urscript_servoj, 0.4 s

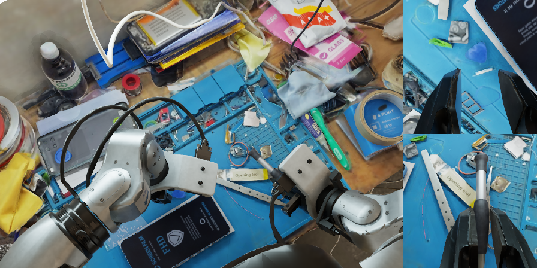R joints 19 -78 34 -53 61 7 -41, 164 -158 41, 67 18 -72, 26 -96 1, 14. L joints -79 33 -77 -3 2 34 -76, 243 1 34, -13 -13 -98, -76 64 1, 34. Camera 104 23 697, 27 -16 -95, -51 -86 0
servoj([0.3394, -1.3660, 0.5937, -0.9167, 1.0683, 0.1198, -0.7123]) # right
rq_move(211) # right
servoj([-1.3854, 0.5771, -1.3464, -0.0545, 0.0279, 0.5903, -1.3191]) # left
rq_move(148) # left

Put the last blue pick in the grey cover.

servoj([0.3394, -1.3660, 0.5916, -0.9201, 1.0695, 0.1194, -0.7134]) # right
rq_move(255) # right
servoj([-1.3862, 0.5694, -1.3368, -0.0503, 0.0120, 0.5862, -1.3204]) # left
rq_move(150) # left
